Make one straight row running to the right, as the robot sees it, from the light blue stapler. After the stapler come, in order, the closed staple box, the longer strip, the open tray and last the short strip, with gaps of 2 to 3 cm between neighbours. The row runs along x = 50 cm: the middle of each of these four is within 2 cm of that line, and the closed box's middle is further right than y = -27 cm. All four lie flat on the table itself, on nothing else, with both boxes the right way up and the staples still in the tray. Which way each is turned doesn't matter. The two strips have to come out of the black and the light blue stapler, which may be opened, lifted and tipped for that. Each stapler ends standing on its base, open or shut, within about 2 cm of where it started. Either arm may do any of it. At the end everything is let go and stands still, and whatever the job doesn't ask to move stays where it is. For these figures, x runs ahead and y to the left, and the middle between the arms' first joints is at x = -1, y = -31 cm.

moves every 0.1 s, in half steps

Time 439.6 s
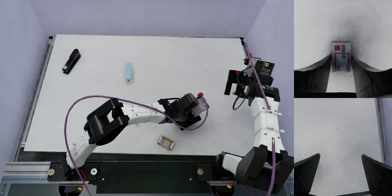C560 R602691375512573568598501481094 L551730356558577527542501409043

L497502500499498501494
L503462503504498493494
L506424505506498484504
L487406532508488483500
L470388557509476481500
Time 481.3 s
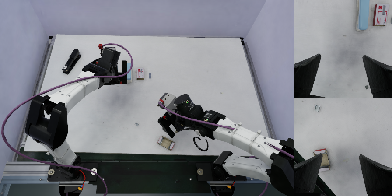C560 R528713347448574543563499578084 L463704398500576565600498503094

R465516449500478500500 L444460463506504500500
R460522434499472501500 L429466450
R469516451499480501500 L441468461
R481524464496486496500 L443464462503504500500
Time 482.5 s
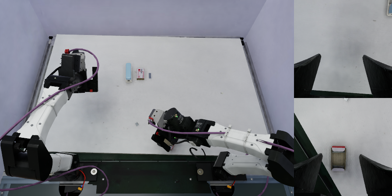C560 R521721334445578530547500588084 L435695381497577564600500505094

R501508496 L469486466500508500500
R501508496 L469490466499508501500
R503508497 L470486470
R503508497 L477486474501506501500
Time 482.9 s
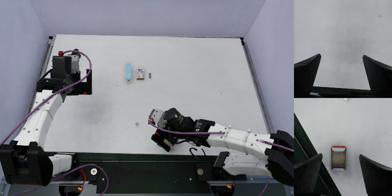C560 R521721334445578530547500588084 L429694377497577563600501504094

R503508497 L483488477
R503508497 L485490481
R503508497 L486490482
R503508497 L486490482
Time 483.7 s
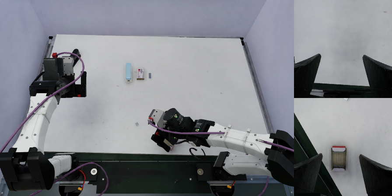C560 R521721334445578530547500588084 L425693374497578563600501503094

R501506499 L503494494
R501506499 L503492494
R501506499 L503492494
R501506499 L501492496
R501504499 L501492496
R501504499 L501492496
R501504499 L501492496
L501492496
R501504499 L501492496
R501504499 L500494497
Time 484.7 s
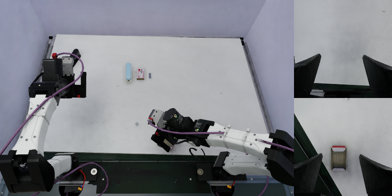C560 R521721334445579529547500588084 L425692373498577564600501502094

R501504499
R501504499
hold
hold
hold
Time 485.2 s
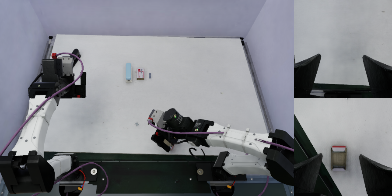C560 R521722334446579529547500588084 L425692373499577564600501501094

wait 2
R508516491497500494500
R512528484494502489500
R516536479491504486500
R515532484491504486500
R515528489492504488500
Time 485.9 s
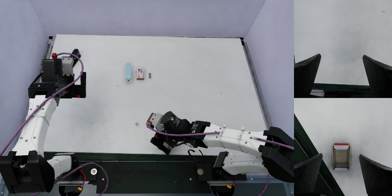C560 R522726332450582527548501588084 L425692373499577564600501501094

R515524492494504489500
R515524492494502489500
R515522492494502489500
R517524493494500489500
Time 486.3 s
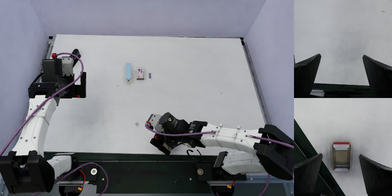C560 R523729331454585525549501587084 L425692373499577564600501501094

R517524493494500489500
R514520494494500489500
R512514495495500493500
R510508495497500494500
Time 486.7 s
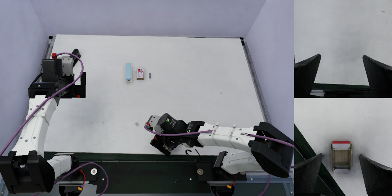C560 R524731330457587524549501587084 L425692373499577564600501501094

R508502497
R508502497
R508502497
R508502497
R508502497
R508502497
R508502497
R507502498
R506500497
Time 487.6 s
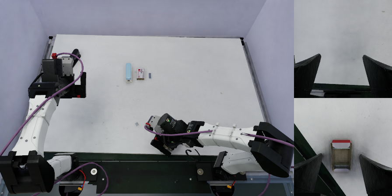C560 R525732330458588523549501587084 L425692373499577564600501501094

hold
hold
hold
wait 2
R499498501501500501494
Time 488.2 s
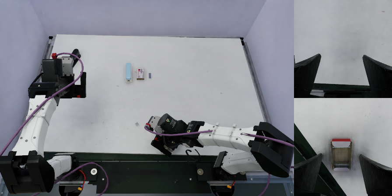C560 R525732330458588523549501587084 L425692373499577564600501501094

R499498501501500501494
R499498501501500501488
R499498501501500501488
R499498501501500501488
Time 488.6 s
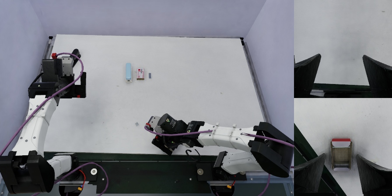C560 R525732330458588523549501587068 L425692373499577564600501501094

R499498501501500501488
R499498501501500501488
R499498501500500500488
R499498501500500500488
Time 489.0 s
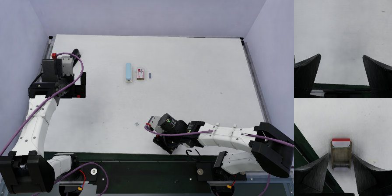C560 R525732330458588523549501587053 L425692373499577564600501501094

R499500501500500500488
R499500501500500500488
R499500501500500500488
R499500501500500500488
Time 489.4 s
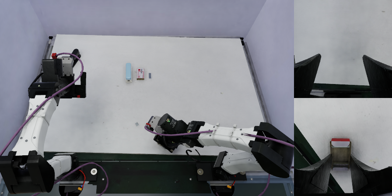C560 R525732330458588523549501587039 L425692373499577564600501501094

R499500501500500500488
R499500501500500500494
R499500501500500500494
R489462506508500515494
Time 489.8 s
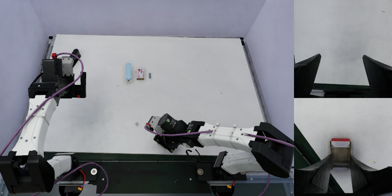C560 R525732330458588523549501587039 L425692373499577564600501501094

R478426512516500530504
R475408542519508533500
R478412569516516530500
R489450590506524514500
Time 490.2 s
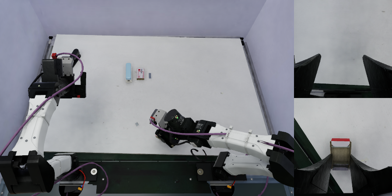C560 R523721336448579533554500584039 L425692373499577564600501501094

R485468603502528507500
R480474603500526506500
R477476579502518507500
R476474583502518510500
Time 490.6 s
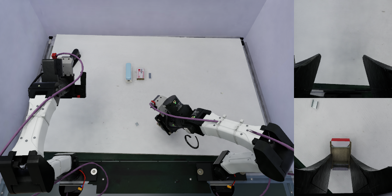C560 R524721348455581538566500576039 L425692373499577564600501501094

R476472589503520511500
R476472607503526511500
R476474589503522511500
R476474589503522511500
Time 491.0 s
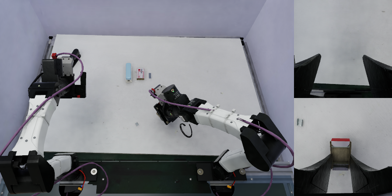C560 R524720360460581542574501568039 L425692373499577564600501501094

R478474593503524511500
R480474609503528508500
R482478592503524508500
R486478590502526507500
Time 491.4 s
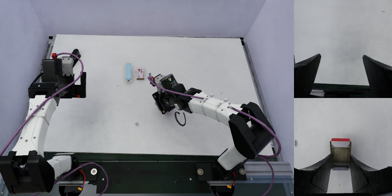C560 R522720371463581546580503560039 L425692373499577564600501501094

R491480591502528507500
R491480608502532504500
R498486589500528503500
R500490584499528501500
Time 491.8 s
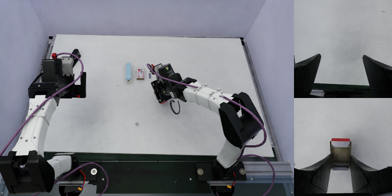C560 R521718385468580551587504549039 L425692373499577564600501501094

R503490583499528501500
R499488599499532501500
R502490585499528501500
R506492583497530500500
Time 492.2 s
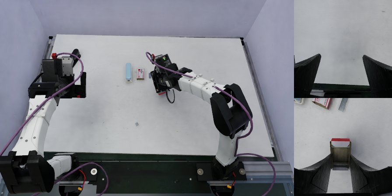C560 R520718397475581553593504537039 L425692373499577564600501501094

R507492582497530500500
R505490596497534500500
R508494580497528500500
R511496577496530499500
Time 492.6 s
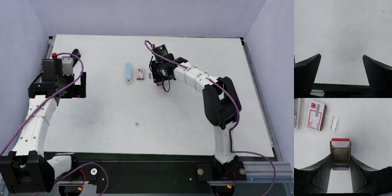C560 R519717408480581556596505527039 L425692373499577564600501501094

R514498572496530499500
R510496579496530499500
R512498570496528499500
R515500549496522499500
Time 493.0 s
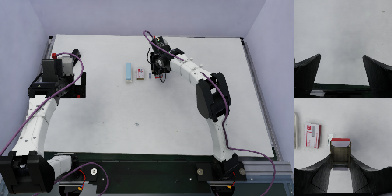C560 R519717420487581557599505514039 L425692373499577564600501501094

R517510532494518497500
R517516523493516496500
R513518525494514497500
R513520525496512496500
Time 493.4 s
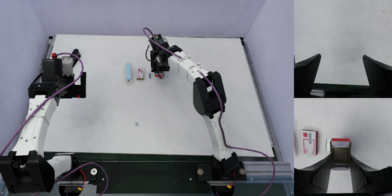C560 R519720423491583555599505509039 L425692373499577564600501501094

R514518521496512496500
R512512522497510497500
R511508523497510497500
R514508523497510497500
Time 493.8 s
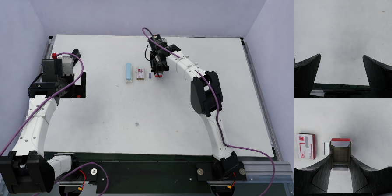C560 R519722425493585553600504507039 L425692373499577564600501501094

R514506521499510499500
R515506513499508499500
R513502509500506497500
R512498511501506499500
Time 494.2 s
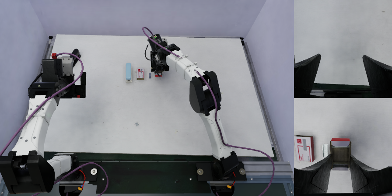C560 R520723426494585552600503505039 L425692373499577564600501501094

R509498511501506499500
R509498511
R509498511
R509498511
R508498512
R508498512
R508498512
R508498512
R508496512
R508498510
R507498507
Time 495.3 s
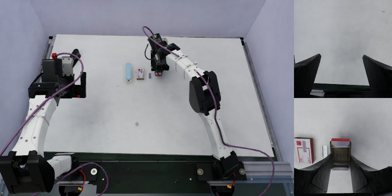C560 R520723427496585553600503504039 L425692373499577564600501501094

R507500504
R506500503
R504500504
R504500504
R504500504
R504498504
R504500504
R504498504
R504500504
R503500503
R503500503
R507514501499500499500
R508524500496500499500
R510534498494500497500
R508532497494500497500
R507534495494500497500
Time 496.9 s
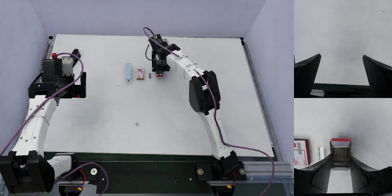C560 R521726427497586551600502503039 L425692373499577564600501501094

R505530494494500497500
R508530494494500497500
R508532494494500497500
R510534492494500497500
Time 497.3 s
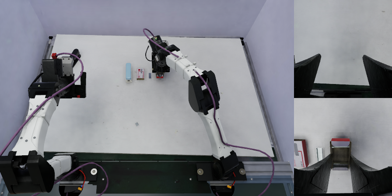C560 R522728427498587550600501503039 L425692373499577564600501501094

R510534492494500497500
R508530494494500497500
R505526494
R505524494
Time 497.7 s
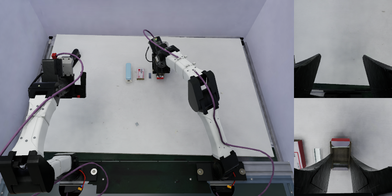C560 R522730426499587549600500502039 L425692373499577564600501501094

R504518496
R504514496
R504512496
R504512496
R504512496
R504512496
R504512496
R504514496
R504512496
R504512496
R504512496
R504512496
R504512496
R504512496
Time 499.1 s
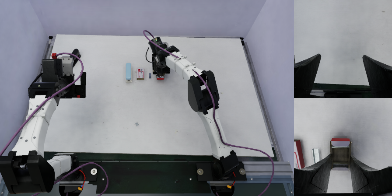C560 R523730426499588548600500502039 L425692373499577564600501501094

R503510497
R501510499
R501508499
R501508499
R501506499
R501506499
R501506499
R501506499
R501512499
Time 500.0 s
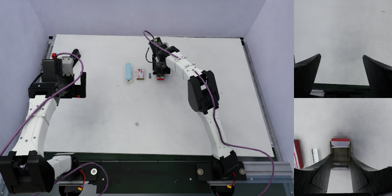C560 R523731426499588548600500502039 L425692373499577564600501501094

R500518497499498499500
R499514499499498499516
R500512497499498499516
R500512497499498499514
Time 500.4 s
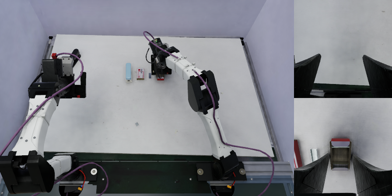C560 R523732426499588548600500502053 L425692373499577564600501501094

R500510497
R500510497
R500510497
R501510496
R499474499504498501500
R496438502512498505500
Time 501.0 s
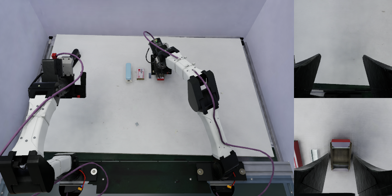C560 R523732426499588548600500502054 L425692373499577564600501501094

R495402506516498509500
R492366509522498512500
R477360487525494514500
R467368459523488513500
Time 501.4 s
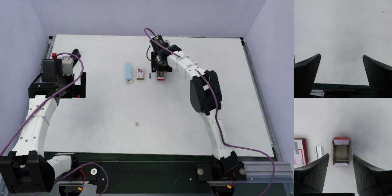C560 R523724425497585552600502502054 L425692373499577564600501501094

R468396455518488510500
R455426446516484509500
R440450441513480509500
R442468421509478505500
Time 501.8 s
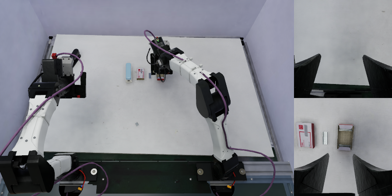C560 R521718418494584554600504506054 L425692373499577564600501501094

R439460418510476507500
R435448423515476511500
R437442427515476513500
R437444427515476513500
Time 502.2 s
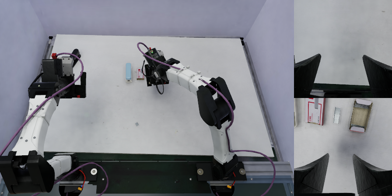C560 R514720402489584552599503517054 L425692373499577564600501501094

R438450425513476512500
R439458421511476512500
R439462418509476511500
R439462418509478511500
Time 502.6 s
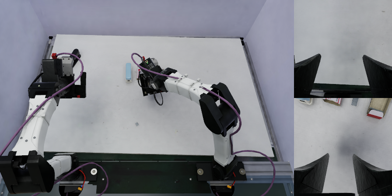C560 R508720390483584551596503527054 L425692373499577564600501501094

R439460418509478511500
R440462417509478511500
R443462417508480512500
R448464418508482512500
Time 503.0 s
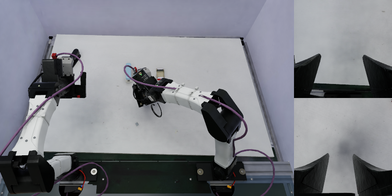C560 R502720376476584549592504538054 L425692373499577564600501501094

R448464418508484512500
R449466422508484512500
R452466430506486511500
R462466444508490510500
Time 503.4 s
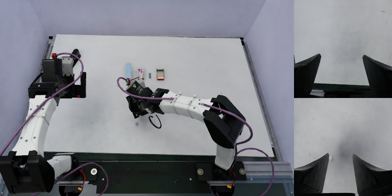C560 R496720365471584547589505546054 L425692373499577564600501501094

R470474459506494508500
R478482467505496507500
R483486474503496506500
R483488480504498504500
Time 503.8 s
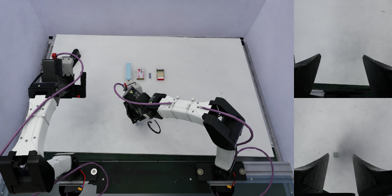C560 R494721359470584545587505549054 L425692373499577564600501501094

R484486482504498504500
R484490482504498504500
R485494481
R485496481503498503500
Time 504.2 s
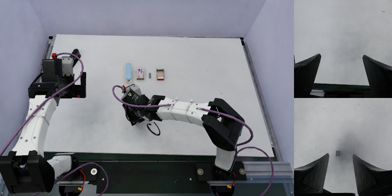C560 R493721358470584545586504550054 L425692373499577564600501501094

R486496482
R487492488
R488492492
R491492495
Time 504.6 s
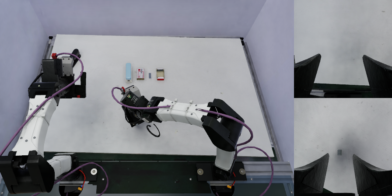C560 R492722356469584545586504551054 L425692373499577564600501501094

R491492495
R491492495
R491492495
R491492495
R493492493
R494492495
R497494497
